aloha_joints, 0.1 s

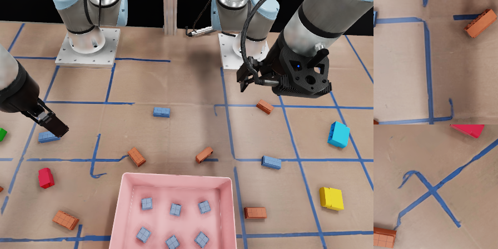R joints 89 -77 83 -91 -91 36, 566 -257 284, -10 -2 -99, -60 -79 8, 88. L joints -90 -95 -88 -95 87 3, 487 230 315, -15 -6 -99, -4 -100 6, 88. Camera 812 19 714, -49 6 -87, 2 100 6
[-1.565, -1.653, -1.539, -1.665, 1.517, 0.057, 1.00, 1.553, -1.342, 1.444, -1.583, -1.593, 0.636, 1.00]

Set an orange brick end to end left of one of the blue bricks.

[-1.565, -1.653, -1.539, -1.665, 1.517, 0.057, 1.00, 1.546, -1.193, 1.386, -1.705, -1.586, 1.012, 1.00]
